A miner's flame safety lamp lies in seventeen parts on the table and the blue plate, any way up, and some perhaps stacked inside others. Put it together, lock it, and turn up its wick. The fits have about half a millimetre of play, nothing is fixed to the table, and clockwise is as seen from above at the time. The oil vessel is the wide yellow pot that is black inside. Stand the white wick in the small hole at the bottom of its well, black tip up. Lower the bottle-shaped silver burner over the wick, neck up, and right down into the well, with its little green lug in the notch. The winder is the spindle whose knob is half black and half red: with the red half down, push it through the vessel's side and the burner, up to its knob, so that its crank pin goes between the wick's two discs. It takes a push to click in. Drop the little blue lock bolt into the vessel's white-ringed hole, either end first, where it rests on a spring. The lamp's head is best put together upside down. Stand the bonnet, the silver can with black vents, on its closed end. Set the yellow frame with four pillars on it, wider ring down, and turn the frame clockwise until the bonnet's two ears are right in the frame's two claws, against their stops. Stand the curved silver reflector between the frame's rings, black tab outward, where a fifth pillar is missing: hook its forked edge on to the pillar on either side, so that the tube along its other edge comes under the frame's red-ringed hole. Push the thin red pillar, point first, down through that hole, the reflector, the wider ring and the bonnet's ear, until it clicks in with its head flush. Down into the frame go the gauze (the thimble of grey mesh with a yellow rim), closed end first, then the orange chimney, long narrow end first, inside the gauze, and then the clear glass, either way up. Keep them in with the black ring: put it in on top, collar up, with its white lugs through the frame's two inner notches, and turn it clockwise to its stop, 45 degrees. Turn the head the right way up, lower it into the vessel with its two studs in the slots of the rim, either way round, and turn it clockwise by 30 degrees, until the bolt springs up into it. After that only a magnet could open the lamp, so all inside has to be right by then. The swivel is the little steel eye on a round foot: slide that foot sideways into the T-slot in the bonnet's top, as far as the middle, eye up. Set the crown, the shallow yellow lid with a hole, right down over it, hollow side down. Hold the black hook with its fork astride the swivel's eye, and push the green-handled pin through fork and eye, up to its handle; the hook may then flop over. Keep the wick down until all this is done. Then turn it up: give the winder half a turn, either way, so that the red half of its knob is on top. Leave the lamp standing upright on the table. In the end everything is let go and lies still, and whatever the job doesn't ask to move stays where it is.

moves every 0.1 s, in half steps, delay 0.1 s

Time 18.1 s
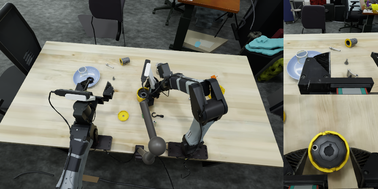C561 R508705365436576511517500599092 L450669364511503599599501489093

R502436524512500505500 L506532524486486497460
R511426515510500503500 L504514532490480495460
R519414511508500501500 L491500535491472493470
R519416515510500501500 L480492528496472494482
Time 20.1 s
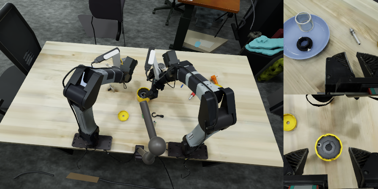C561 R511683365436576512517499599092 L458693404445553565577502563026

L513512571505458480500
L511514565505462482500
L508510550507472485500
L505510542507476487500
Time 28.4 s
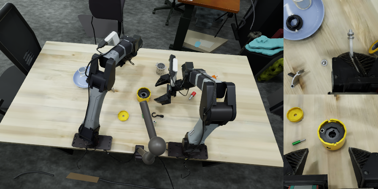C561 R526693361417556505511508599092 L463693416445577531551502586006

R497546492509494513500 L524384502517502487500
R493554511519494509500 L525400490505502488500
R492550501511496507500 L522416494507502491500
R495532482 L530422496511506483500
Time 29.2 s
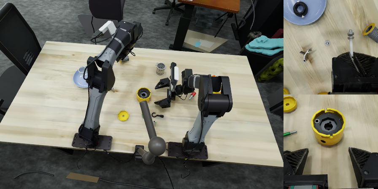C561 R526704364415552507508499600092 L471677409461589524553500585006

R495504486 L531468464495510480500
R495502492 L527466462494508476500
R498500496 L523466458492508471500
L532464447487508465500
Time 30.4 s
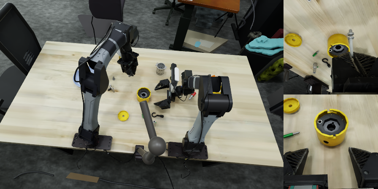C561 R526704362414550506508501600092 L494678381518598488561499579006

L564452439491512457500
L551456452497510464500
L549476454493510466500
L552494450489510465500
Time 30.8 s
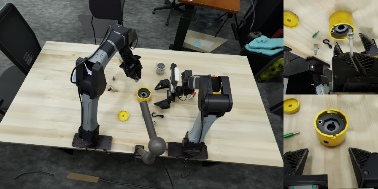C561 R526704362414550506508501600092 L501677373536590477562495578006

L541494461492510473500
L532510470493508480500
L525520482495506486500
L519534481493506490500
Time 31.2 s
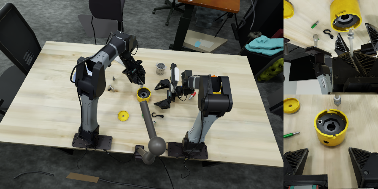C561 R526704362414550506508501600092 L507681366547582467563496578006

L515534485493506492500
L513534489494506494500
L510524495498506496500
L506520500
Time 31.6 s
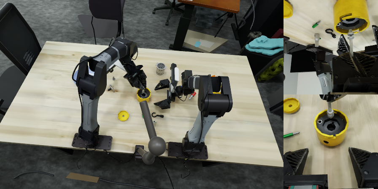C561 R526704362414550506508501600092 L509687364550577461563498578006

L504518502506504500500
L502520504506504502500
L500520502506504502500
L502520504506504502500
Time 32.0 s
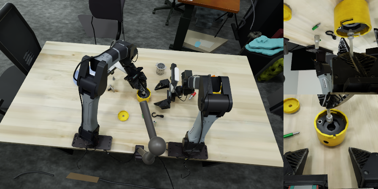C561 R526704362414550506508501600092 L509689363551576460563498577006

L500520502504504504500
L500520504504504504500
L500514504506504504500
L500510504506504504500
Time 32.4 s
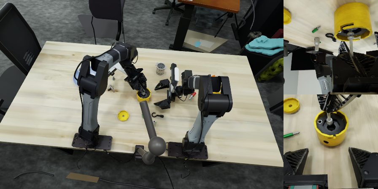C561 R526704362414550506508501600092 L509692363551576460563499577006

L500506504506504502500
L500504504506504502500
L500504504506504502500
L500504504506504504500
L500504504506504504500
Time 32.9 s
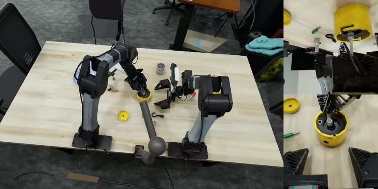C561 R526704362414550506508501600092 L510693363551576460563498577006

L498504504506502504500
L498502504
L496500502
hold
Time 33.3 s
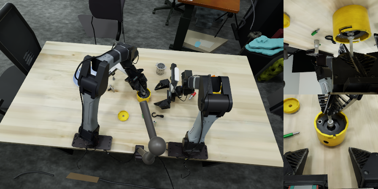C561 R526704362414550506508501600092 L510693364550577461564497576006

hold
hold
L500496500
L500496500
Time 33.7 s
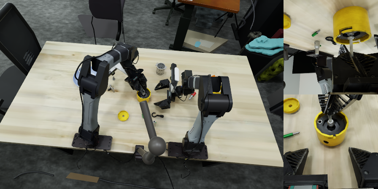C561 R526704362414550506508501600092 L509694364549578461565497576006

L500496500
L500496500
L500496500
L500496500
L500496500
L500496500
L502496500
L502496500
L502494500
L500494500
L500496500
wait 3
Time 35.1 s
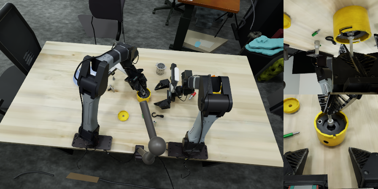C561 R526704362414551506508501600092 L509693364549578461564497576006

hold
L502504502
L506510504
L506514506
L504512504
L502512500
L502512500
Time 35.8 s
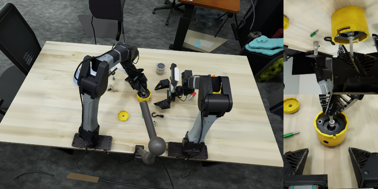C561 R526704362414551506508501600092 L510694364550578462564496576006

L502512500
L502512500
L502512500
L502512500
L502510500
L500510500
L500508500
L500504500
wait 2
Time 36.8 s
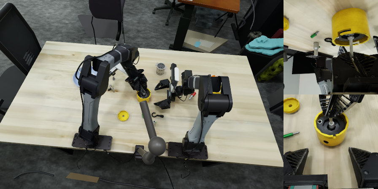C561 R526704362414551506508501600092 L510695364549578461564497576006

hold
L500506502
L502512502498502500500
L500516502
L500514502496502500500
L502504502
L502498504
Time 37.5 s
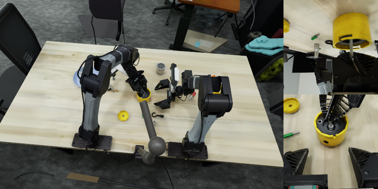C561 R526704362414551506508501600092 L510698364548578459564500576006

L502492506
L502492506
L502492506
L502492506
L502492506
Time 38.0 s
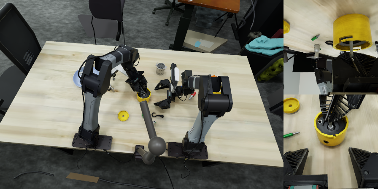C561 R526704362414551506508501600092 L510698364548577459565500576006

L502494504
L500496502
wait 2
L498498498
L498498496
L498498496
L498498496
L498498496
L498498496
L498498496
L498498496
L498498496
L498498496
hold
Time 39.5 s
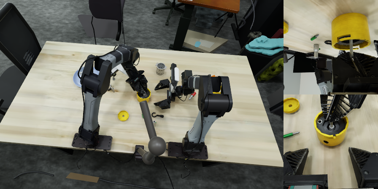C561 R526704362414551506508501600092 L510698364549577459565499576006

hold
hold
hold
hold
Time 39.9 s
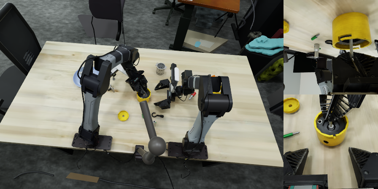C561 R526704362414551506508501600092 L510697364549577459565499576006

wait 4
L500506500498500502500
L500510500496500502500
L500516500494500502500
L500520498494500504500
L500520498494500504500
L500520498494500504500
L500520498494500504500
L500520498494500504500
L500520498494500504500
L500516500
L500508500
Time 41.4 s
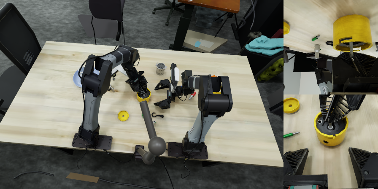C561 R526704362414551506508501600092 L510699364548577458565501576006

L500504502
hold
hold
L500496502
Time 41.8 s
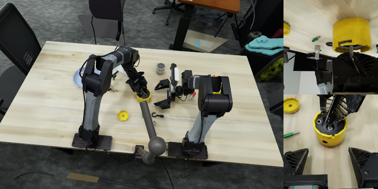C561 R526704362414551506508501600092 L510700364548577457565502576006

L500496502
L500496502
L500496502
hold
L500502502
L500508502
L500508502
L500508502
L500508502
L500506502
L500506502
L500508502
L500506500
L500506500
L500504498
L498504498
L498504498
L498504498
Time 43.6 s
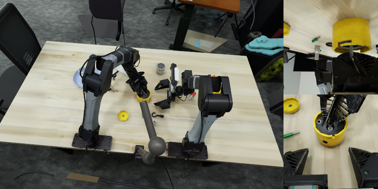C561 R526704362414551506508501600092 L510701364547577457565502576006

L498502496
hold
hold
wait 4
L498502498498500500524
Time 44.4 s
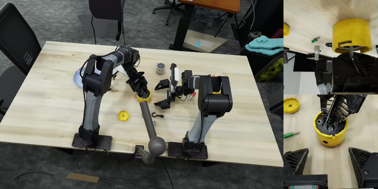C561 R526704362414551506508501600092 L510701364547577457565502576006

L498502498498500500524
L500500500500500500514
hold
hold
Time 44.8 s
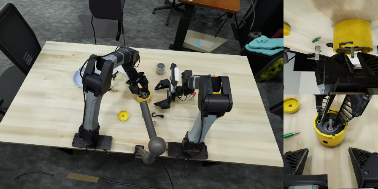C561 R526704362414551506508501600092 L510701363547577457565503576029

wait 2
R501482514508500499500 L497480518510498497500
R500462528516502501500 L493462535518498495500
R530458530516508499500 L489446537520498497500
R561458532514516499500 L489432539520498495500
R572466529510520499500 L489426535518500495500
R578472526510520497500 L490410525518502493500
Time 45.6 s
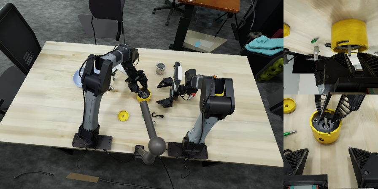C561 R531701364415551513514498599092 L509699366547578459565501576029

R580472522510518497500 L488398521518506493500
R576472524512518497500 L489398519520506493500
R580480524510518497500 L500428504523518488500
R582488520504520498500 L507460483525530486500
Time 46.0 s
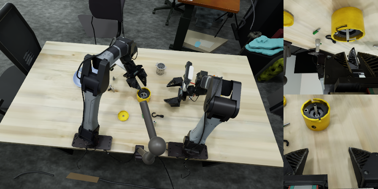C561 R543700366417551522525499597092 L507689367547579460566499575029

R572492521504516498500 L508476475521532488500
R573498513500518500500 L508478471523536486500
R579504504496520502500 L508476473525540482500
R568506501496518502500 L505474482525534484500
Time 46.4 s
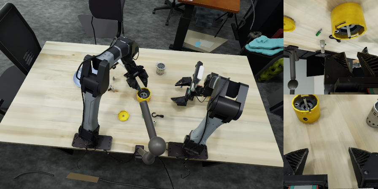C561 R555699367420551531536500593092 L508689365545579458576491564029

R540502505500510500500 L507474483527538482500
R517498507 L506474479529542480500
R509498507 L508476477532548478500
R509498507 L508474475534550477500
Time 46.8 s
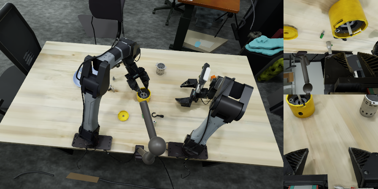C561 R561699366421550535542501591092 L509689362543580457585480548029

R509498507 L508474477534550475500
R509498507 L508474477534552475500
R508500505 L508476477532552476500
R506502502 L508476477532552476500
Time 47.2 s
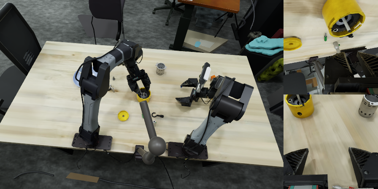C561 R562699367421550536542501591092 L510688358540581457591467524029

L508476477532552474500
L508476479532552474500
L508476479532552474500
L508476477532552474500
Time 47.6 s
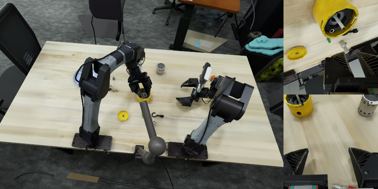C561 R562699367421550536542501591092 L511688354538581456590457497029

L508476477532552474500
L508476477532552474500
L508476477532554474500
L508476477530554474500
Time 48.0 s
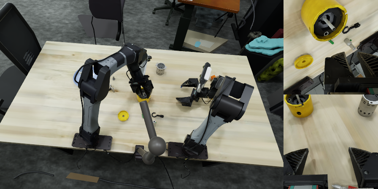C561 R562699367421550536542501591092 L512688351536582456581449471029

L510476477530554472500
L510476479530554472500
L508476477530552472500
L508476477530552472500
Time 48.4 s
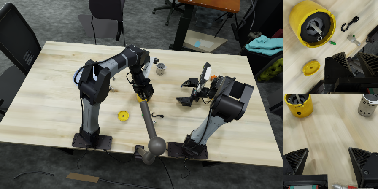C561 R562699367421550536542501591092 L514689347534583456565446447029

L508476477528554472500
L510476477528554472500
L510478477528554472500
L510476477528554472500
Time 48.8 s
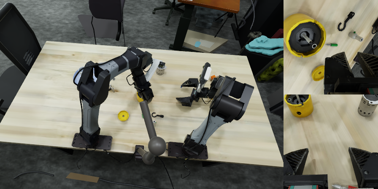C561 R562699367421550536542501591092 L515689344532584456543446428029

L510476477528554470500
L510476477526554470500
L510476475526554470500
L510476477526554470500
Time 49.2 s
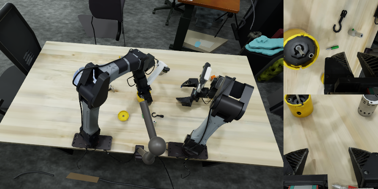C561 R562699367421550536542501591092 L516689340530585457517451415029

L510476475526554470500
L510476477526554470500
L510476475524554472500
L510476475524554470500
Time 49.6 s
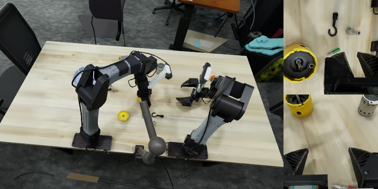C561 R562699367421550536542501591092 L517688337528586457490458410029

L510478475524554470500
L510476475524554470500
L512476475522554470500
L512476475522554468500
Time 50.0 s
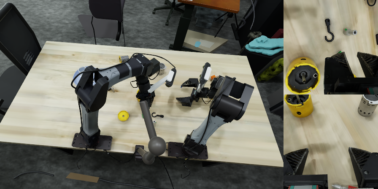C561 R562699367421550536542501591092 L518688333526587458463469413029

L512476473520554468500
L512474473520554468500
L514474471520554468500
L514474471520554468500
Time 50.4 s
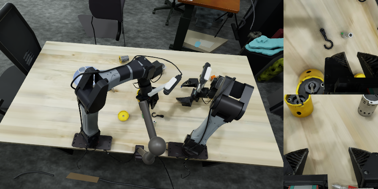C561 R562699367421550536542501591092 L520688329525587457438480424029

L512474471520554468500
L512476473520554468500
L510488477514542475500
L509500481509528481500
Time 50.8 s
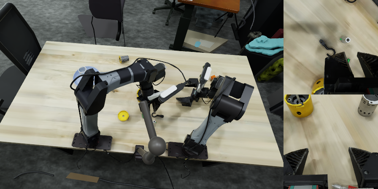C561 R562699367421550536542501591092 L521688326524587458420493441029

L507506485505518488500
L505504486501512490500
L505502488501510492500
L505504488500508494500
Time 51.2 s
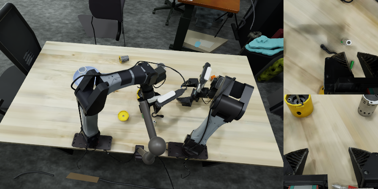C561 R562699367421550536542501591092 L522691324524587458414498448029

L507504487500508494500
L507506487500508496500
L505506488498506496500
L505504490498504496500
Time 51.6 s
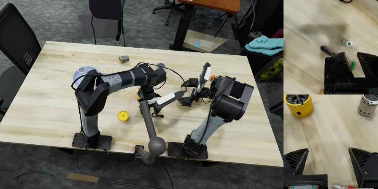C561 R562699367421550536542501591092 L522692324524587458413500450029

L503502490
L503500492
L503498492
L505496492
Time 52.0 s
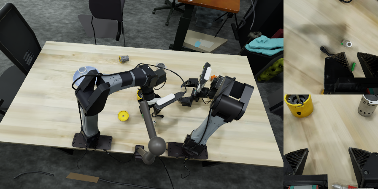C561 R562699367421550536542501591092 L522693323524587458413500451029

L505496492
L505496492
L504496494
L504496494
L504496496
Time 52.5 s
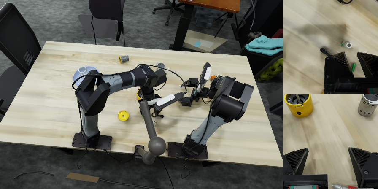C561 R562699367421550536542501591092 L522693323524587457412500452029

L502496498
hold
hold
hold
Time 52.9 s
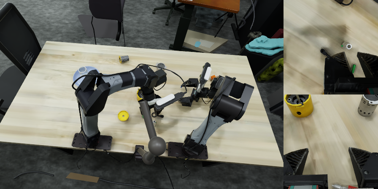C561 R562699367421550536542501591092 L523693322524587456412500452029

L502486502502500498500
L502474502506498494500
L506494498506496494500
L507514491504494494500
L503514490502492498500
L497520490498492504500
L500518496498494504500
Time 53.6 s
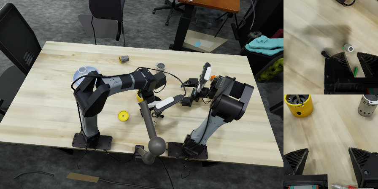C561 R562699367421550536542501591092 L524696321527587458413503451029

L500520496498494504500
L498524496496496506500
L498524494497496508500
L498520496496496506500
